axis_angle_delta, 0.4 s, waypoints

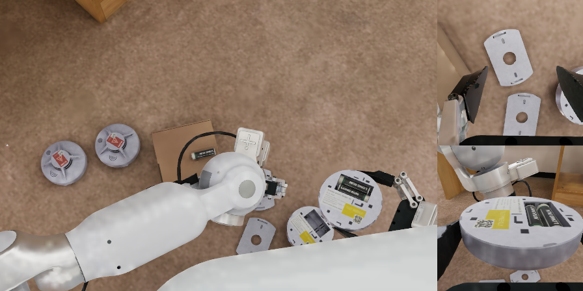R 252 -186 325, 57 80 -17, 81 -58 -1, 97. L 350 -87 101, 17 -25 -95, -44 -89 16, 71. Camera 102 37 1192, 30 -5 -95, -16 -99 0

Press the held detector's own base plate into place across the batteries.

right position: 0.1 -0.1 0.0; rotation: -0.76 -0.44 0.48 0.1; gripper: 5.6
left position: 0.3 -0.2 -3.2; rotation: 0.45 0.26 0.85 16.9; gripper: 7.1
